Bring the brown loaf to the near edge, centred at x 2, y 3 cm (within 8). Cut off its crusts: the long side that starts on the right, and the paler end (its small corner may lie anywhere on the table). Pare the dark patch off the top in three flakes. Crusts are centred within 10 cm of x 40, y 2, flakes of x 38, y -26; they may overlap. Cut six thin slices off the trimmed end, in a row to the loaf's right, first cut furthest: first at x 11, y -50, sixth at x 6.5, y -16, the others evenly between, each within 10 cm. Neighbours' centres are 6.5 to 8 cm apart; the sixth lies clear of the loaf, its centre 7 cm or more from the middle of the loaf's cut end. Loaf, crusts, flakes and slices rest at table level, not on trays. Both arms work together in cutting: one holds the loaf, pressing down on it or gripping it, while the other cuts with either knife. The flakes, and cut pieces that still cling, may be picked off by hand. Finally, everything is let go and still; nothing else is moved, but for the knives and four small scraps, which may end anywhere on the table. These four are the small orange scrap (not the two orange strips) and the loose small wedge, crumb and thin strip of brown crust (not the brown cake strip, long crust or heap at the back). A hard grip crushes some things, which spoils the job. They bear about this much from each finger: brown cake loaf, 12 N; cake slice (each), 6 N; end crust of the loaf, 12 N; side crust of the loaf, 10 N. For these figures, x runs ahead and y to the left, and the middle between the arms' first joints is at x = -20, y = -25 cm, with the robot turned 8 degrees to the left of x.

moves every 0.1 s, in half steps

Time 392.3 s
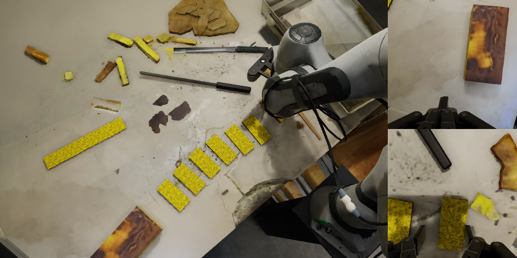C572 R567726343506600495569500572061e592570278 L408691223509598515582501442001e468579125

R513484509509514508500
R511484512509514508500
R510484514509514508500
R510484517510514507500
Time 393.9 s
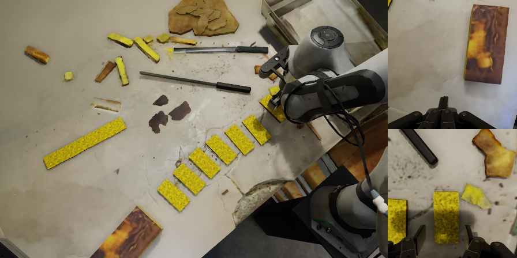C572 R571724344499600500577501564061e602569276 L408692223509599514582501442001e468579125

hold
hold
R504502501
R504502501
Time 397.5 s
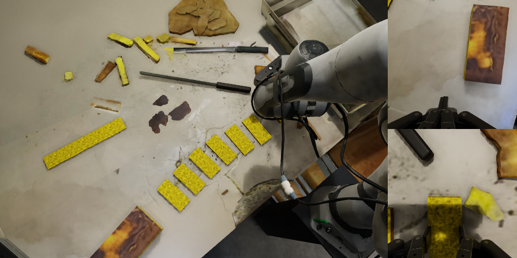C572 R570737344501600500576500565041e579575283 L408692223509599514582501442001e468579125

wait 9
R501492498
R501484498
R499468497
R494452494
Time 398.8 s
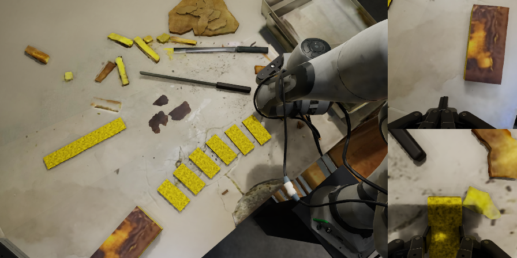C572 R573735346503600501576497565042e581574282 L408692223509599514582501442001e468579125

R486432486
R478420476496500507500
R473438465494502513500
R470460458492502516500
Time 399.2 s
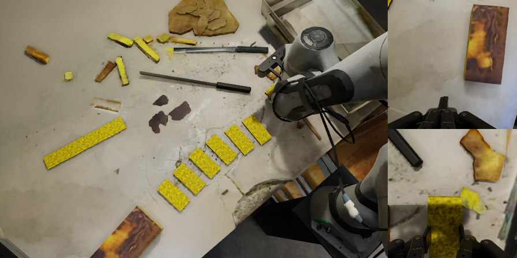C572 R573727348505600502576494565042e591571278 L408692223509599514582501442001e468579125

R475480462493502514500
R481490471494500508500
R487494477
R488494482
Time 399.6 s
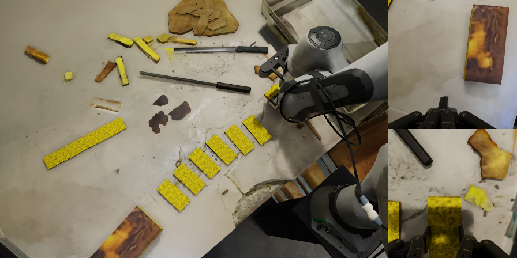C572 R572726345501600501576498565042e598569277 L408691223509599514582501442001e468579125

R488494485
R491494489
R493494493
R497496498
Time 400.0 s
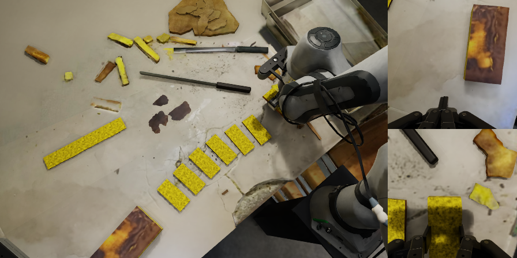C572 R571725343500600500576500565042e601569277 L408691223509599514582501442001e468579125

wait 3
R503502502
R503502502
R503502502
R503502502
R503502502
R503502502
R503502502
R503502502
R503502502
R503502502
R503502502
R503502502
R476496493
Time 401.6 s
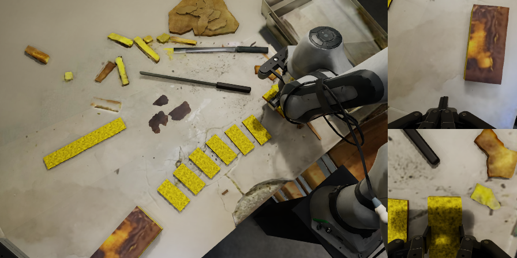C572 R570725343499600499576501565042e602569277 L408691223509599514582501442001e468579125

R448490484
R422482476
R433482481
R425480483
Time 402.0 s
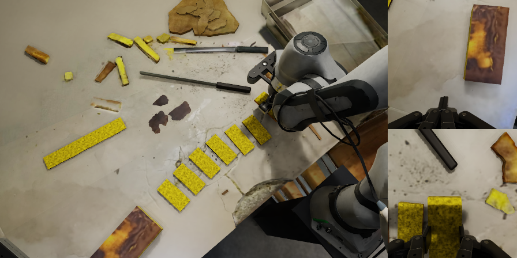C572 R562724340502600500576499566042e600569276 L408691223509599514582501442001e468579125

R419480484
R407480481
R425482483
R421488481498506503500
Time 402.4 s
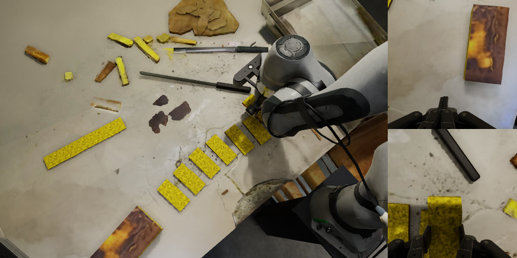C572 R551722337501600501575499567042e598569275 L408691223509599514582501442001e468579125

R417492480497506501500
R406496478497506501500
R427500487498506499500
R425504490499506497500
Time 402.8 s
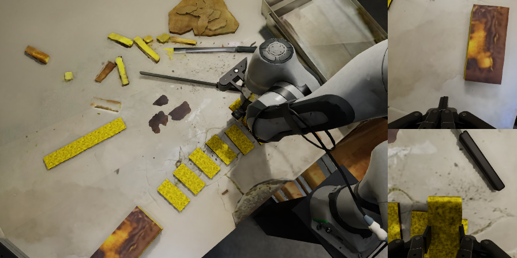C572 R541721333499600499575501566042e595569274 L408691223509599514582501442001e468579125

R423506489501506496500
R409506485501506496500
R427504490501506498500
R423506489
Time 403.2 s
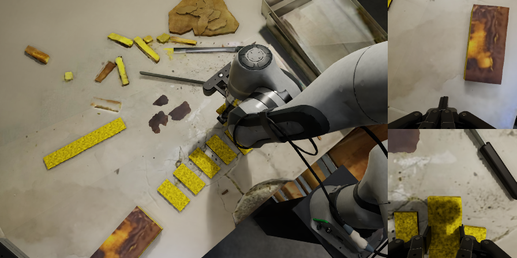C572 R530721329500600500575500566042e586570272 L408691223509599514582501442001e468579125

R420506487501506498500
R406504483498506499500
R424504488
R420506487
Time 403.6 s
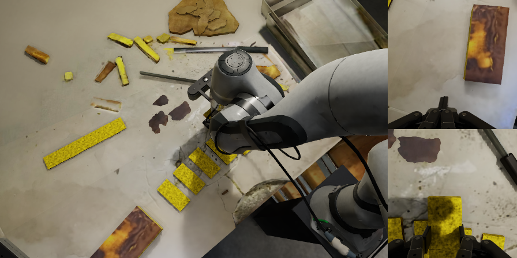C572 R519721326500600500575500566042e579572269 L408691223509599514582501442001e468579125

R415508486501506498500
R404506481500506500500
R422506484
R417508483
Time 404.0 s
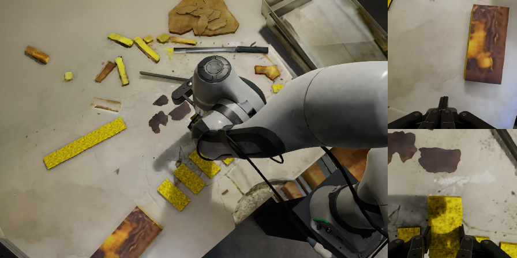C572 R510721323500600500575500566042e574574267 L408691223509598514582501442001e468579125

R413508483498506499500
R402506478498506499500
R419506484498506499500
R416508482500506500500
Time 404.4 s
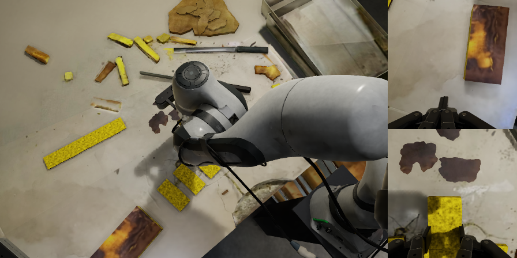C572 R499721320501600500575499566042e568576265 L408691223509598514582501442001e468579125

R411510481499506502500
R400508476499506502500
R420508480497506501500
R415508479497506501500
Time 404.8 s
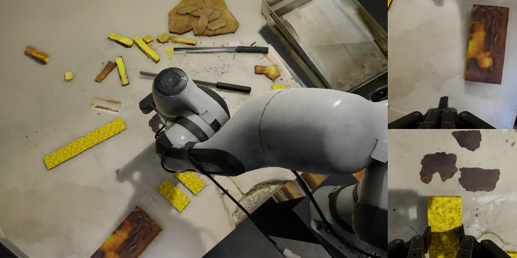C572 R488721317501600501575499566042e561580263 L408691223509598514582501442001e468579125

R409510478497506501500
R397508474497506501500
R417508480497506501500
R414510478
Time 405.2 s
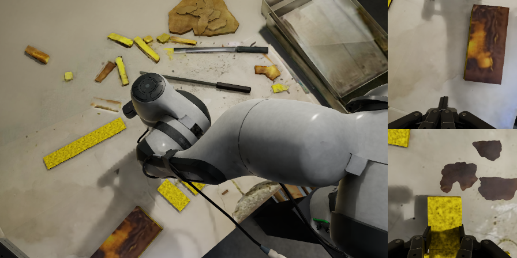C572 R477721314502600501576498565042e556584262 L408691223509598514582501442001e468579125

R407510476
R396508471498506503500
R415508476
R413510475
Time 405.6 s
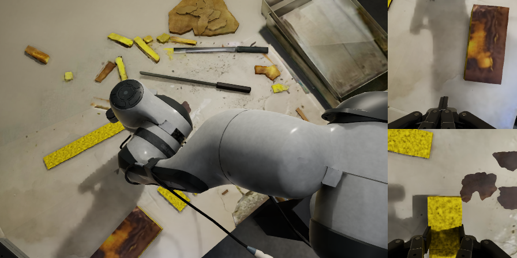C572 R466722311501600501576498565042e551588260 L408691223509598514582501442001e468579125

R410510473
R396508469496504502500
R413508475
R409510475
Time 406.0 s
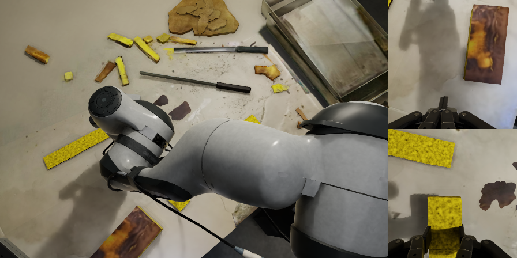C572 R456722307501600502576498565042e546593259 L408691223509598514582501442001e468579125

R407512474494504501500
R395510470494506501500
R413510475494506501500
R409516475496504502500
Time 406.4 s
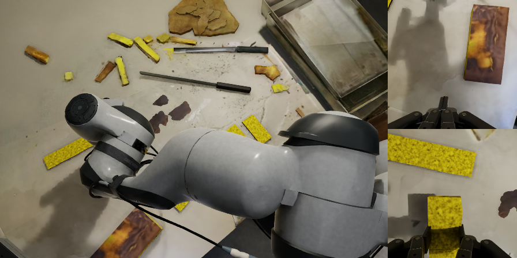C572 R446722304502600502576497565042e541599258 L408691223509598515582501442001e468579125

R404520474496504502500
R395522470493504503500
R390536470493504503500
R392552471493504503500
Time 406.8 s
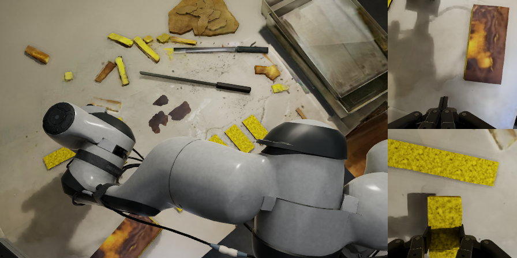C572 R434724300502600503576497565042e535608258 L408691223509598515582501442001e468579125

R415548479493504503500
R427560483493504503500
R436566484493504503500
R449558483492504504500
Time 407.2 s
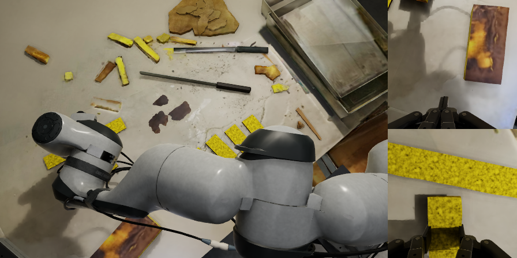C572 R426732299502600503576496564042e530619260 L408691223509598514582501442001e468579125

R460552485492504504500
R470534487492504504500
R475518488492504504500
R475506488492504504519
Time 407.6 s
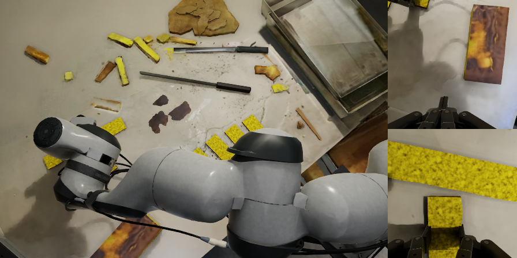C572 R425737299503600503576496564042e528624260 L408691223509598514582501442001e468579125

R477502487492504504519
R480504487491502503518
R483506486491502503500
R485506490493502503500
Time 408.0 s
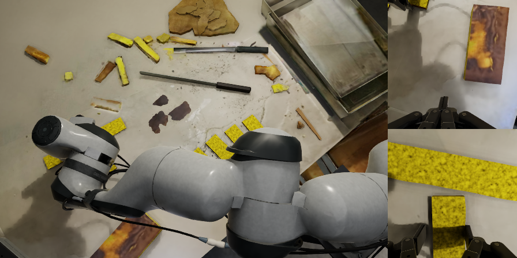C572 R423737297501600501577498563060e528625261 L408691223509598514582501442001e468579125

R489506495
R495504497
hold
hold
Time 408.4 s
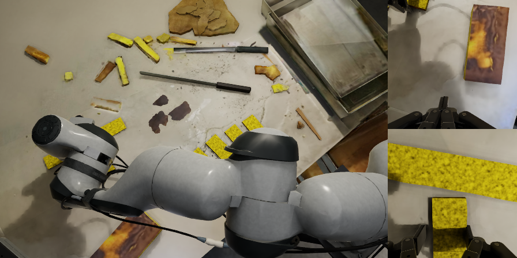C572 R422738297501600500578499563060e527627261 L408691223509598514582501442001e468579125

hold
R503496499
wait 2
R503474499
R503452499
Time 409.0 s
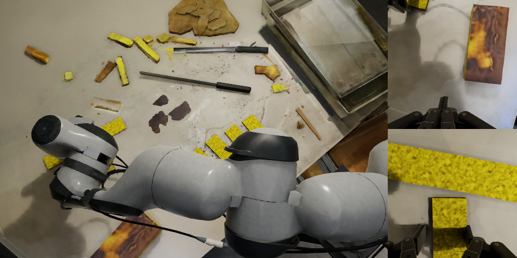C572 R421737297501600500577500563060e527626262 L408691223509598514582501442001e468579125

R503422499
R506400502
R509384501
R512378503
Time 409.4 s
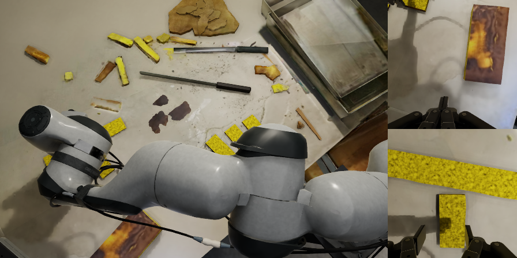C572 R420724296499600498578502563060e529621262 L408691223509598514582501442001e468579125

R515378503
R517382504505498496500
R518418505508498496500
R517454507508498496500
